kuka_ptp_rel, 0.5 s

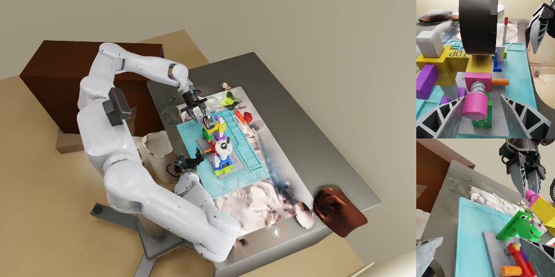R joints -13 -37 -48 -123 23 -10 -29, 273 32 101, 39 86 -31, 85 -21 48, 81. L joints 27 -20 -3 -93 -50 -4 -52, 395 148 133, 11 -83 -55, -99 -10 -4, 38. Camera 68 -577 1118, 26 51 -82, 89 -45 0

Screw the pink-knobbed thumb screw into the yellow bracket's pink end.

R: GRIP(82.6)
L: PTP_REL {A1 -1.63, A2 -9.65, A3 0.68, A4 15.71, A5 -7.54, A6 6.87, A7 -16.98}
L: GRIP(37.7)
